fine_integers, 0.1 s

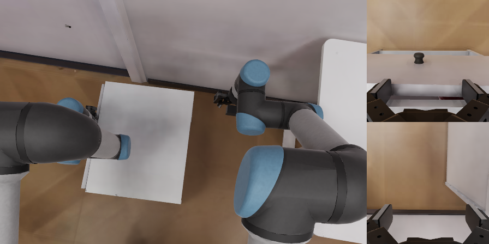R 669 -47 -165, -6 7 -100, -4 100 7, 85. L 531 449 -289, 0 0 -100, 100 4 0, 85. Camera 320 69 989, 23 4 -97, 16 -99 0
66916,-4732,-16476,694,-30837,-1050,8480,53076,44869,-28861,-21748,-22634,55,8500

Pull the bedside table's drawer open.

66902,-4758,-16487,698,-30835,-1060,8465,53208,45237,-29164,-21782,-22619,30,8495
